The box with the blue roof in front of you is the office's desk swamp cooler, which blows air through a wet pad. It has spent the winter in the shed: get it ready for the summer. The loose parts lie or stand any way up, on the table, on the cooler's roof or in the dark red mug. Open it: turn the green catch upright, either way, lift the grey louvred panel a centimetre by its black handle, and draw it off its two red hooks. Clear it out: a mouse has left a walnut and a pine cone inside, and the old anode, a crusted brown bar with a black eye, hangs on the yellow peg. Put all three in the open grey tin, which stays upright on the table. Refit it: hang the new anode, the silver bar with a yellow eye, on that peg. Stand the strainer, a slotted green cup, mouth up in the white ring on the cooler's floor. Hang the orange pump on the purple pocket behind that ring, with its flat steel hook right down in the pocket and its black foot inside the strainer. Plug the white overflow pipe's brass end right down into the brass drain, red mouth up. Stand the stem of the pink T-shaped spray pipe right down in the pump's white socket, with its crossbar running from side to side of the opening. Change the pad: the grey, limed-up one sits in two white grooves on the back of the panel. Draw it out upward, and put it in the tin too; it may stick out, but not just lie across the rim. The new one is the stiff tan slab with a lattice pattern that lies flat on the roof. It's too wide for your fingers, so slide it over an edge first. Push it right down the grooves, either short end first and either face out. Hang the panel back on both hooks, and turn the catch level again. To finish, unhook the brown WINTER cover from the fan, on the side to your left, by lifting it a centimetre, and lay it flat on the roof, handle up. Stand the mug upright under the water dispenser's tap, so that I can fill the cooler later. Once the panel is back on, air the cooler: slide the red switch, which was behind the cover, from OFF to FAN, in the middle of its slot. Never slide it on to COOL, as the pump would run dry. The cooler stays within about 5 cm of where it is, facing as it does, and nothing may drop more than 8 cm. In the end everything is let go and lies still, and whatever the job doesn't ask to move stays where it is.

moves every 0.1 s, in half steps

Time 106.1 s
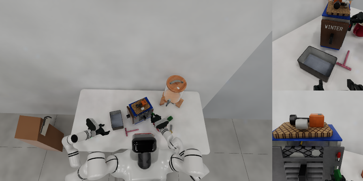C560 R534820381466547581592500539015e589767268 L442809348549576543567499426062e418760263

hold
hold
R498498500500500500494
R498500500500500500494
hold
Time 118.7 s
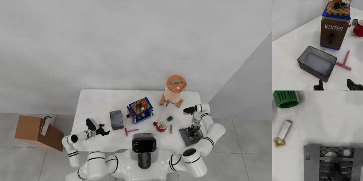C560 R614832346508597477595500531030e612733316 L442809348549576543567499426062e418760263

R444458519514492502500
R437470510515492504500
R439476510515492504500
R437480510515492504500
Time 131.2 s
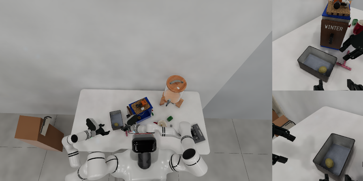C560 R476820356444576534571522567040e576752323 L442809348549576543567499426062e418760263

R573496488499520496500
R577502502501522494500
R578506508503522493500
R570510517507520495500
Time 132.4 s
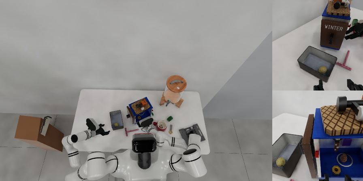C560 R508826370466570563590506543040e589761306 L442809348549576543567499426062e418760263

R521514545518508501500
R532520546518508499500
R519514533512506500500
R510514527508504501500
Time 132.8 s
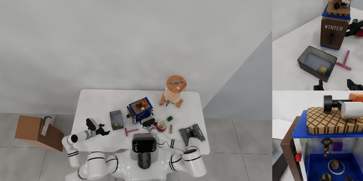C560 R513829378469563572592502539040e588763301 L442809348549576543567499426062e418760263

R502512526506502501500
R501512522
R501508518502502502500
R499506516
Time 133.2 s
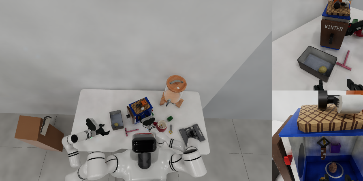C560 R513831382469561573593501538040e586764301 L442809348549576543567499426062e418760263

R498506514504502499500
R500506514
R498506512e494496513
R502506512502502502500e497494517
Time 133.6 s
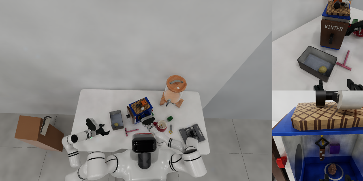C560 R513832385470559575593501536040e585765302 L442809348549576543567499426062e418760263

R499500508
hold
hold
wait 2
R495512517500506498500
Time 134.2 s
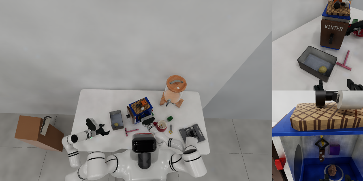C560 R513833386471559575593501535040e583764303 L442809348549576543567499426062e418760263

R489522530500512498500
R483514523500510500500
R485512519500506500500
R489514522500506500500e469494523
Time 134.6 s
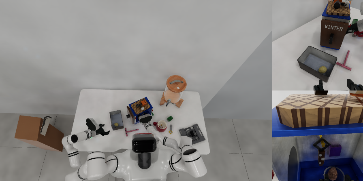C560 R512837391477559577596500529040e575765305 L442809348549576543567499426062e418760263

R489512522500506500500e470490527
R489508518
R491506509
R493506507
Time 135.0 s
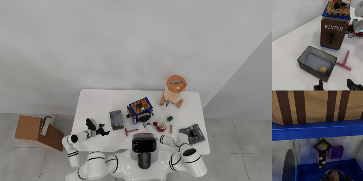C560 R510839394478559578596499527040e571764308 L442809348549576543567499426062e418760263

R493506509
R494508511e487488520
R494508511e486486525
R494506513
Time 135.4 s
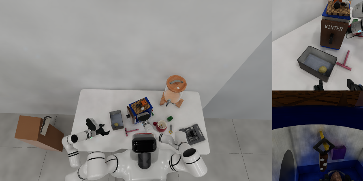C560 R510840396478559578596500527040e568762311 L442809348549576543567499426062e418760263

R497502509
R494500501
hold
hold
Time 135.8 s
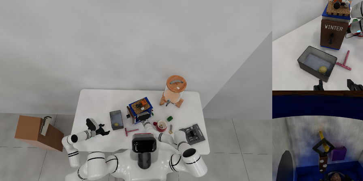C560 R509841397478559578596499527040e568762312 L442809348549576543567499426062e418760263

R498500498500502502460
R498500498500502502460
R500502498500500500474
R502502500500500500478
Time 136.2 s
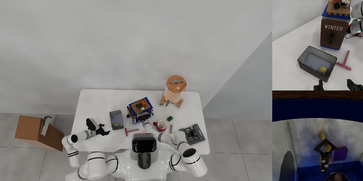C560 R509841396478559578596500527023e567762312 L442809348549576543567499426062e418760263

R502500500500500500478
R502500500500500500478
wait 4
R506474487
R512448474
